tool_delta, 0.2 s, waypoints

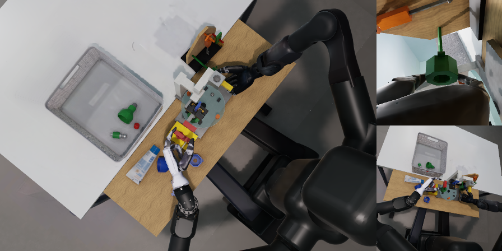R 100 1261 313, -97 -1 23, -8 95 -30, 45, tips -30 90 162, -35 152 177, -32 94 110, -52 98 108, -68 101 103. L -12 1157 85, 59 -9 80, -81 0 59, 56, tips -7 103 161, -6 180 165, 9 105 109, 27 109 111, 48 115 108. Camera 1351, 0 99 10, 100 0 0

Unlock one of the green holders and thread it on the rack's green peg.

R504501504499500500455t500500500 L500500500499501501505t500501500i500500500l500500500
